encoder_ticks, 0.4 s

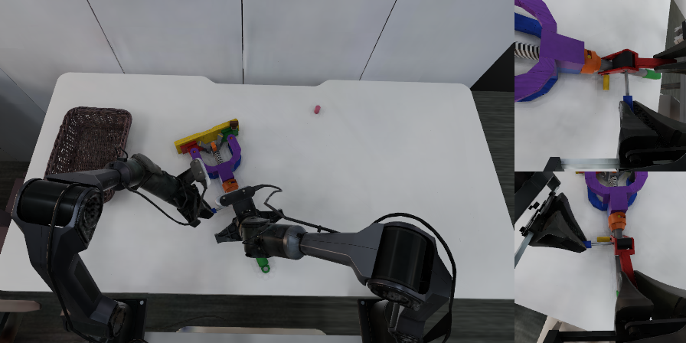R joints 67 110 -61 -39 37 75, 221 19 88, 39 11 -91, 36 -93 4, 16. L joints -10 112 -49 -54 50 94, 253 121 67, -16 -60 -78, -83 -34 43, 13. Camera -9 15 903, 41 -3 -91, -1 -100 3
2809,3302,1349,1600,2469,2902,16,1935,3320,1488,1437,2618,3116,13

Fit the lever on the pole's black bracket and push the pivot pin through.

2799,3282,1385,1577,2424,2901,0,1939,3313,1503,1420,2614,3134,0
